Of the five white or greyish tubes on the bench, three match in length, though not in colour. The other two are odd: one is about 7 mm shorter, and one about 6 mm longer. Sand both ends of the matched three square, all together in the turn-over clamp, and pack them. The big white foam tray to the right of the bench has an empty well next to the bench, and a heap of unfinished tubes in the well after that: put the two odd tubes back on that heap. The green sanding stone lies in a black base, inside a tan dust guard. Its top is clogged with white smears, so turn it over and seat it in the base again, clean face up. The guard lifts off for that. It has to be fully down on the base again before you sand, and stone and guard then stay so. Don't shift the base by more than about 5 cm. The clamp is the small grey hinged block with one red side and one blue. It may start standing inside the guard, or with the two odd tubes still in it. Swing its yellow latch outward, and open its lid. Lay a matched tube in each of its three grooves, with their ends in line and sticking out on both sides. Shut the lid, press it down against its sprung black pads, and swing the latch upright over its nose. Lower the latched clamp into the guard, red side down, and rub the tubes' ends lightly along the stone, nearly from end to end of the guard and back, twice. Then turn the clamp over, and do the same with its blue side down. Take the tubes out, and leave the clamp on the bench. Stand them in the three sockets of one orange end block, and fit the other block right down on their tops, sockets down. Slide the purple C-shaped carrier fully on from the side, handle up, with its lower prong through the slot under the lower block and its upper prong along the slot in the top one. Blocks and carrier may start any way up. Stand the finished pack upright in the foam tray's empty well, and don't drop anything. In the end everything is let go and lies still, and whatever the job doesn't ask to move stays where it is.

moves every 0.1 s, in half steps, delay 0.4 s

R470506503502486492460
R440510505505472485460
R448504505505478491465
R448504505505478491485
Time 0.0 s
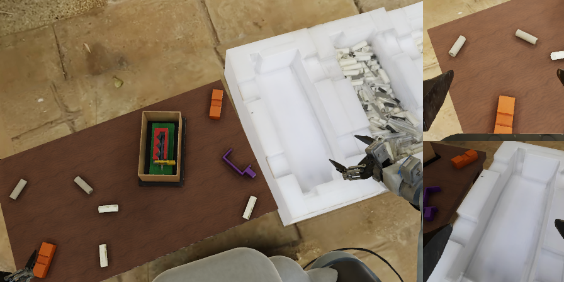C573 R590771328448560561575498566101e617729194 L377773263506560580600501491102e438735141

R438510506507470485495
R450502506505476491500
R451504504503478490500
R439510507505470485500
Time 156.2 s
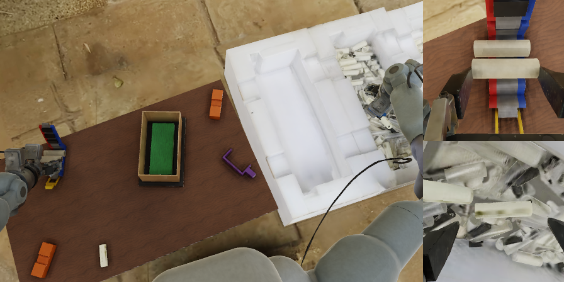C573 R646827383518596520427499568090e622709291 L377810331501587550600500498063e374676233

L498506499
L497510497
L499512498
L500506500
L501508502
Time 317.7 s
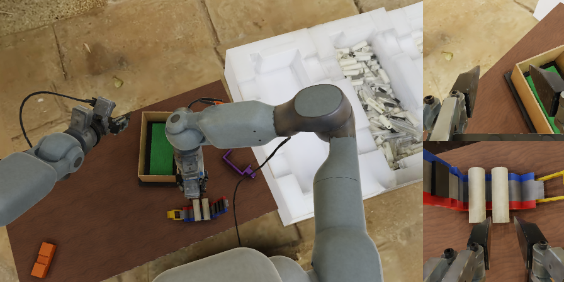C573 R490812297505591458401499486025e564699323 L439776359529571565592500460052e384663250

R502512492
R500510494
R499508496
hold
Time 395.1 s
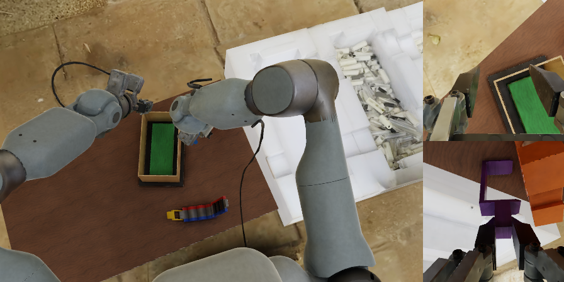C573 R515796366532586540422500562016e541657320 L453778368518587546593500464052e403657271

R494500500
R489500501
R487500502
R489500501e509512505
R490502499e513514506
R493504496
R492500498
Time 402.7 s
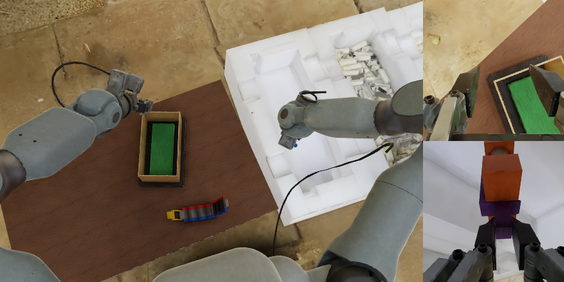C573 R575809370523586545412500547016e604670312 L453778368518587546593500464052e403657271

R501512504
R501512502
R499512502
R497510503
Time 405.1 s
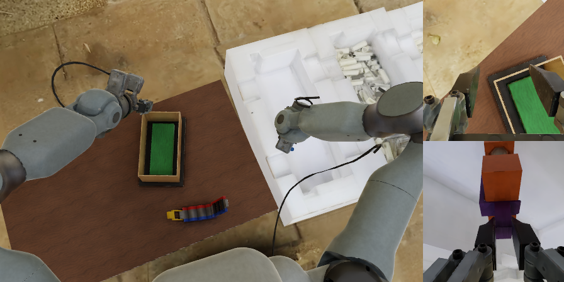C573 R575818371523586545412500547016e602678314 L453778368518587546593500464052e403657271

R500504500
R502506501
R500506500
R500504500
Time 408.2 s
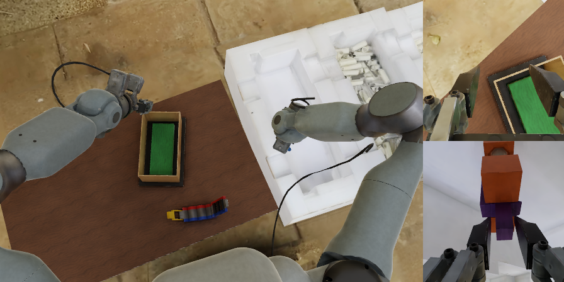C573 R574822372524586545412500547027e599681315 L453778368518587546593500464052e403657271

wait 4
R491462483
R481426465
R479402473
R488396484
R497436495
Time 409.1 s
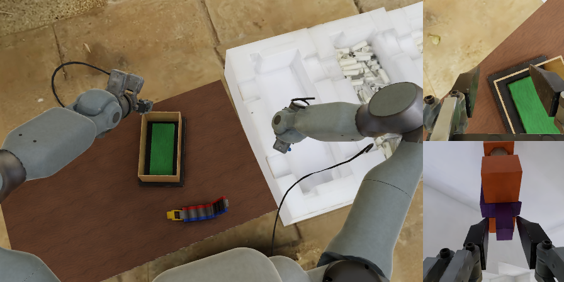C573 R574820370524586545412501547030e600678314 L453778368518587546593500464052e403657271

R496480499e516494488
R502502494e507506496
R501502496
hold
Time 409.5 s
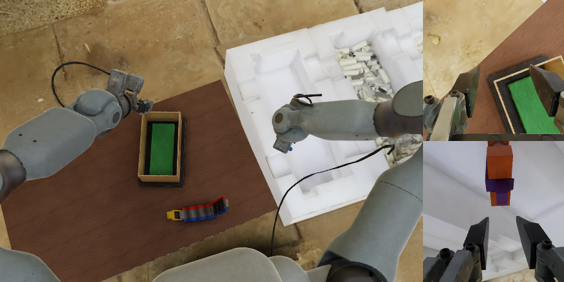C573 R571802368523586546412499547030e605669311 L453778368518587546593500464052e403657271

hold
hold
hold
hold
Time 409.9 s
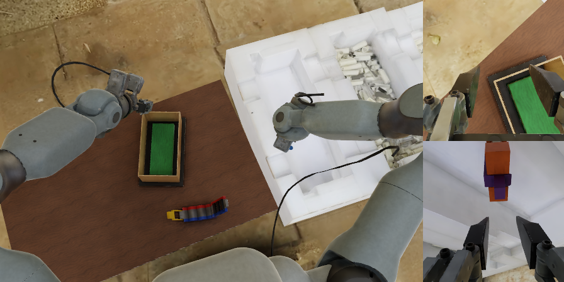C573 R571802367524586545412500547030e607668310 L453778368518587546593500464052e403657271

hold
hold
hold
hold
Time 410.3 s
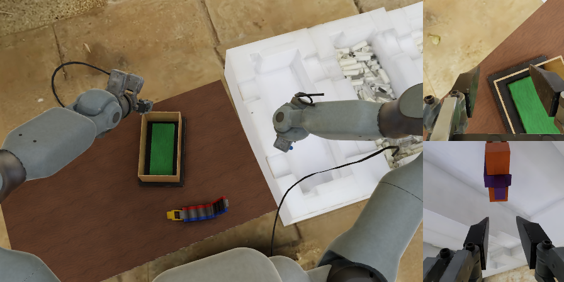C573 R571802367523586545412500547030e607668310 L453778368518587546593500464052e403657271

hold
hold
hold
hold
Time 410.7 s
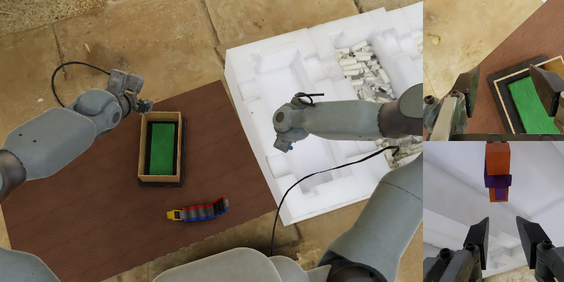C573 R571803367524586545412500547030e607668310 L453778368518587546593500464052e403657271

done
